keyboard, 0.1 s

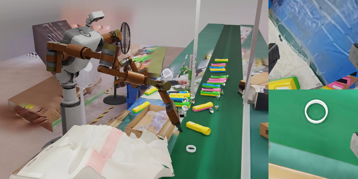R 263 732 1381, 45 89 -3, -8 0 -100, 72. L 84 746 2038, 42 91 4, -82 40 -42, 63. Camera 861, 0 34 94, 100 0 0

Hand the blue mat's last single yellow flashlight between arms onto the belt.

L> a3 r2 s14 e7 j1 x1
